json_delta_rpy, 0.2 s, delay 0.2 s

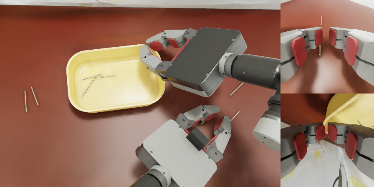R 634 52 58, 47 52 -71, -74 67 0, 9. L 445 -121 37, 52 -66 -55, -79 -62 0, 21. Camera 313 112 769, 27 -5 -96, -6 -100 3

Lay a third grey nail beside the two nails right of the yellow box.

{"left": {"position": {"x": -1.5, "y": 10.4, "z": 0.3}, "rotation": {"roll": -4.4, "pitch": -3.0, "yaw": 0.8}}}
